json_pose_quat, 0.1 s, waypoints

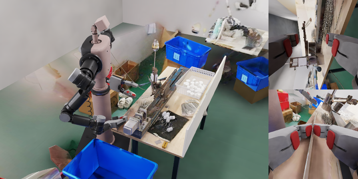R 220 -132 26, 32 85 -41, 92 -17 35, 7. L 290 142 113, 94 -31 -14, -13 6 -99, 106. Camera 457 -1623 1346, -8 82 -56, 99 10 0
{"right": {"position": [0.220, -0.132, 0.026], "rotation": [0.217, -0.583, -0.605, -0.496], "gripper": 0.007}, "left": {"position": [0.290, 0.142, 0.113], "rotation": [0.388, -0.437, 0.616, -0.529], "gripper": 0.106}}

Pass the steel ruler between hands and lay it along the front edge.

{"right": {"position": [0.219, -0.134, 0.024], "rotation": [0.214, -0.579, -0.607, -0.501], "gripper": 0.006}, "left": {"position": [0.290, 0.142, 0.112], "rotation": [0.392, -0.437, 0.615, -0.527]}}
